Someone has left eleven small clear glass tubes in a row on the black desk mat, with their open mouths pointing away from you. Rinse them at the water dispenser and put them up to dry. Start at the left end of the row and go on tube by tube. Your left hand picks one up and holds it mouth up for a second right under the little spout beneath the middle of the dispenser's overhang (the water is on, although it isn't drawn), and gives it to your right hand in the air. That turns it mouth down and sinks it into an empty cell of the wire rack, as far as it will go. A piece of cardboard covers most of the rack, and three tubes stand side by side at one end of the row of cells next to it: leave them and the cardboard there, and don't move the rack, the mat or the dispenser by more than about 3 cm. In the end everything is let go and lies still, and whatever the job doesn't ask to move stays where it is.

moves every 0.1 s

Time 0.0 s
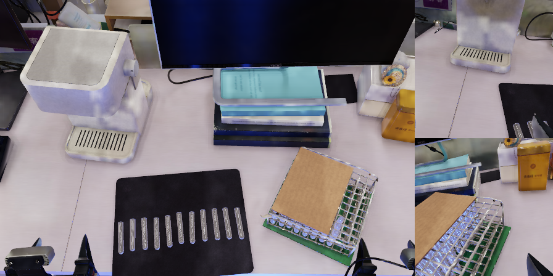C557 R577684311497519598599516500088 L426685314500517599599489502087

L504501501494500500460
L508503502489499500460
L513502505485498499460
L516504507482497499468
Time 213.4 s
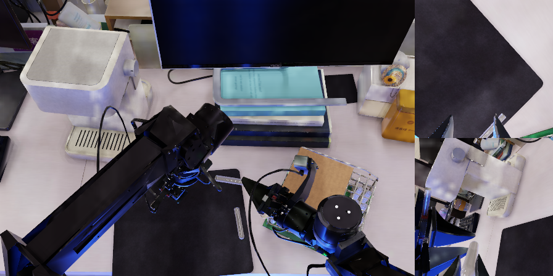C557 R515669336427513567541587528011 L484679341489595529564485575029

R528499502502491488500 L515513495500508500500
R527499501502490488500 L515513496500508500492
R531499502502489487500 L516513495500509500492
R528499503502491488500 L514512496500508500495
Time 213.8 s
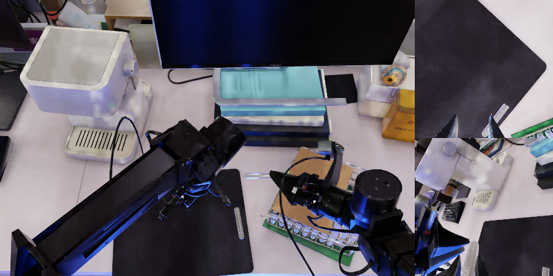C557 R526668339423522561550580534011 L489683339492595530571485569022

R527501502502490488500 L516513495500509500500
R531501503502488487500 L517515495500509500500
R528502503502490489500 L515514495500508500500
R527504501501490488500 L515515495500508501500
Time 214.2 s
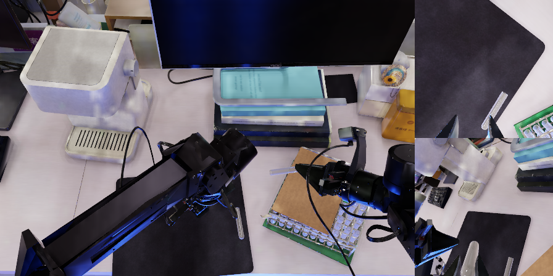C557 R538667342422532554557571542011 L495687337496595531577484561021

R531504503501489487500 L516517495500509501500
R529503502502490489500 L514516495499508501500
R527505501501489489500 L515516495499509501500
R529504503501488488500 L516517495500509501500
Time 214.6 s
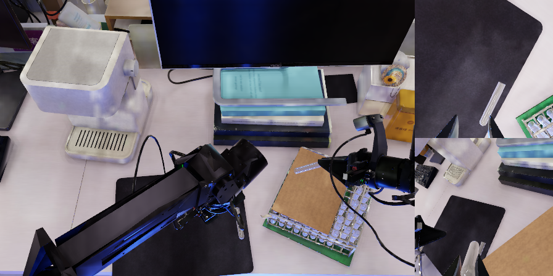C557 R551668345423545545563558551011 L501692334499595531584484552021

R527504502501490490500 L514517495500508500500
R527506500501489490500 L512515496499509500500
R529506503502489489500 L512514497500509501500
R527506502502491490500 L510513497500508501500
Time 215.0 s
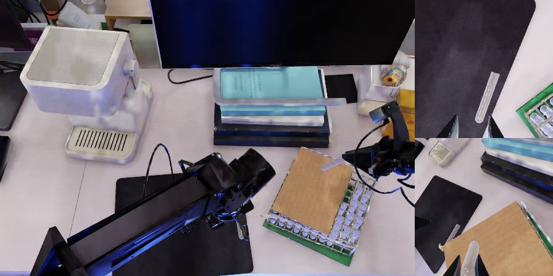C557 R563670348425555537565547561011 L506697333502595531589484543021

R525508501501490488500 L509514496499510501500
R527509503502488485500 L509514496499511501500
R517507499500491490500 L506511498500508501500
R514509498500491490500 L506510498500508500500
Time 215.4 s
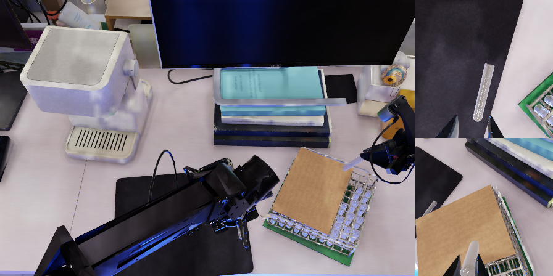C557 R572673351432566531564534570011 L508700331505595530593484533021

R514509500501490488500 L506511498500510500500
R511508499501492491500 L504508498500508500500
R509508497500492490500 L504507499500509500500
R509508498501491489500 L504507499500510500500
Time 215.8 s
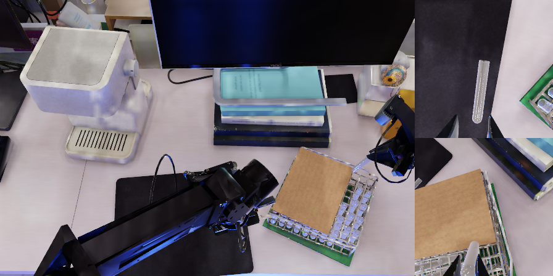C557 R577676352439575526559522578011 L510703331509595529596484523021

R507507498500493491500 L503505499500508500500
R503508497500493491500 L502504499500506500500
R502508497500492490500 L502504500500505500500
R502507497501492490500 L502504500500505500500
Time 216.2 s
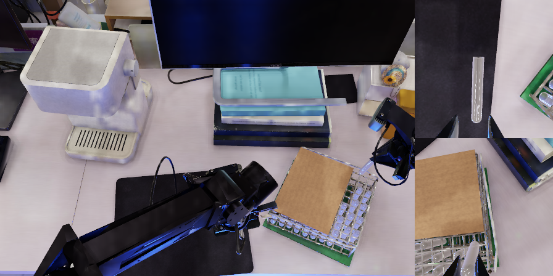C557 R579679352448583522553511584010 L510704330511595528597484516021

R503507497501492490500 L501504500500504500500
R502507497501492489500 L500505500500504500500
R501505498500494492500 L500504500
R500504498500496495500 L500502501
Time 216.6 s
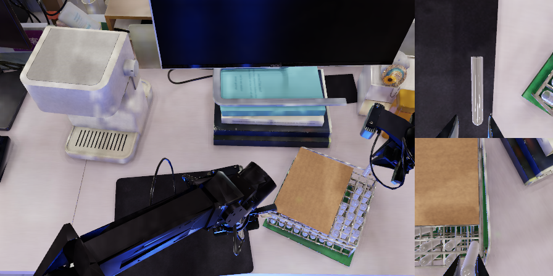C557 R579681352457588519546503589011 L510705330512596527598484513021

R500504497500497497500
R500504496
R499501496
R498498497
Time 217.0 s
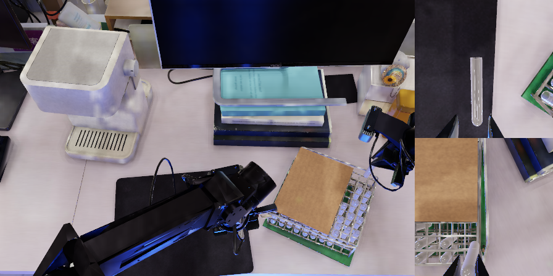C557 R580683352459589518544502590011 L511705330512595527598484512021

R498498497
R498498497
R499498497
R499498497
R499499498
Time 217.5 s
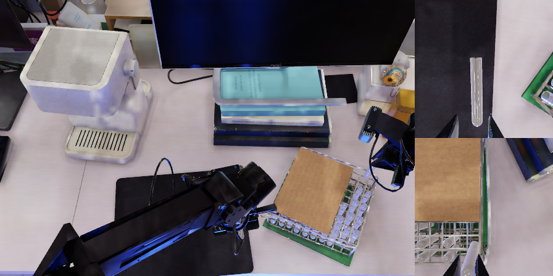C557 R580682351459590518544502590010 L511706330512595527598484512021

hold
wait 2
R499501500
R499502500
R499504500
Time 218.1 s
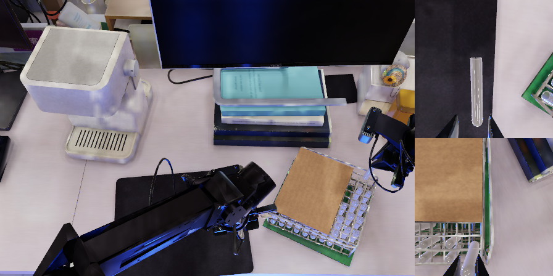C557 R579683351459589517544503590010 L511706330512595527598484512021

R500506501
R500507502
R500507502
R500505502
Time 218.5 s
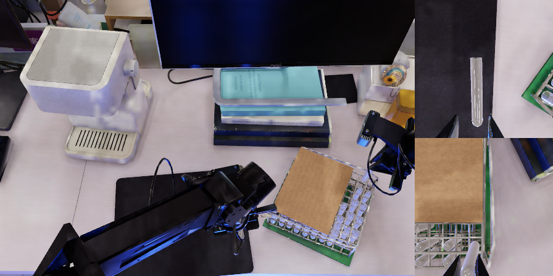C557 R579685351458589517544503590010 L511706330512595527598484512021

R501506502
R501507502
R500506502
R500503502
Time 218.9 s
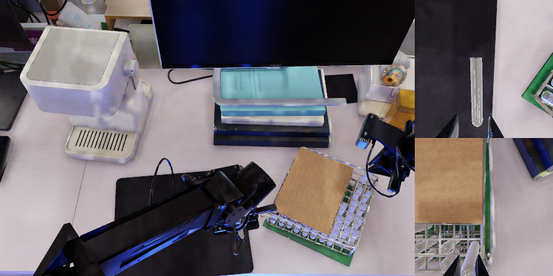C557 R579687351458589517544503590011 L511706330512595527598484512021

R500501501
R500501501
hold
hold
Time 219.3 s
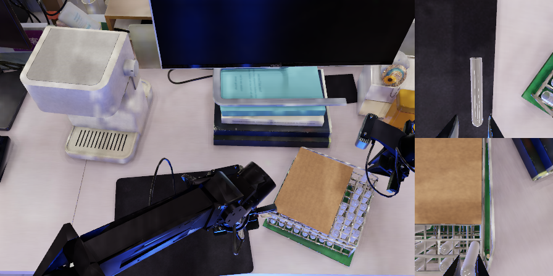C557 R579688351458589518544503590011 L511706330512595527598484512021

hold
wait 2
R501505500 L501506501
R501509500 L502511503
R501513500 L503518505
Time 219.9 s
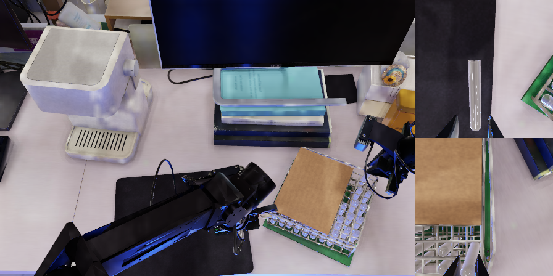C557 R579690351458589518544503590011 L511708331513595528598483512021

R501515501 L503523506
R501516501 L503520505
R501517501 L502516504
R501515501 L502511503
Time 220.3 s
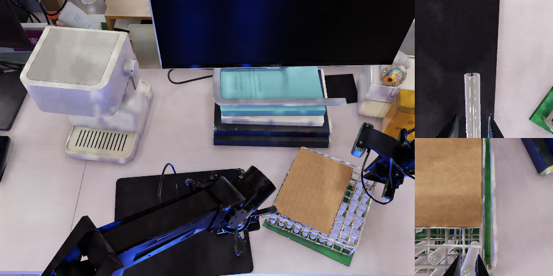C557 R579695351458589518544502590011 L512714333513595527598484512021

R501513501 L501509502
R501509501 L501506501
R501507501 L500505500
R501505500499500499508 L500504500500500501486
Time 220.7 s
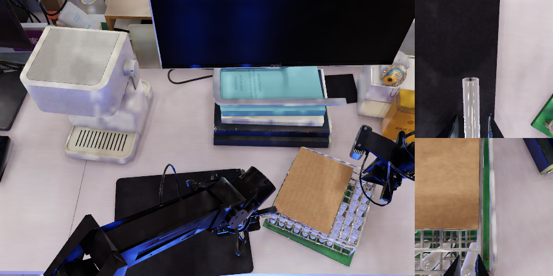C557 R579697351459589519544502590011 L512715333513595528598483512017

R501505500499500499508 L500504500500500501486
R501504499499500499505 L499504500499500501494
R501504499 L499503500
R501503500 L500503500
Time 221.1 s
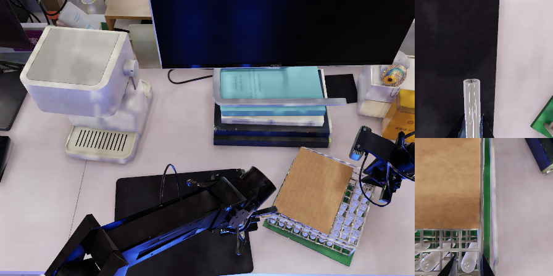C557 R579698351459589518544502590017 L512715333513595528598484512010

R501503500 L500503499
R500498500 L498497500502500501500
R500493500 L497492500504500501500
R500483500 L489482504510500502500
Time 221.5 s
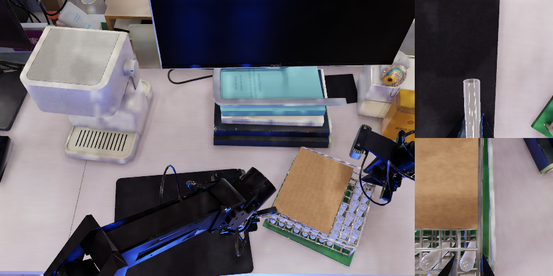C557 R579696351459590518544502590017 L511715333511595530598484512010

R500476499 L481472507515500503500
R500474498 L475468513517500501500
R500476497 L472471515515500500500
R500477497 L469474515513500501500
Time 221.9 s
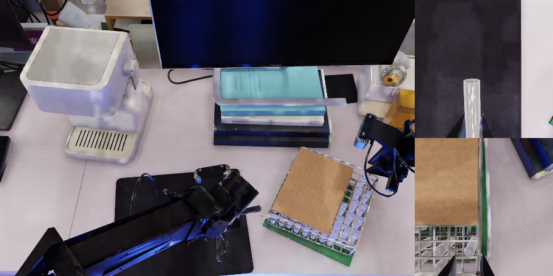C557 R579688352459590518544502590017 L501706336510589545599485508010

R500480497 L467477516514500501500
R500483497 L467479516514501501500
R500485497 L467480517514501501500
R500489498 L468480517514501501500
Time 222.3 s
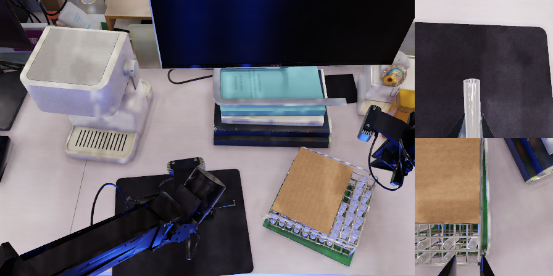C557 R579682352459590518544502590017 L488701341509582557599486505010

R500492498 L468481517514500500500
R500494498 L467482518514500500500
R501497498 L467483518514501501500
L467483519514501501500
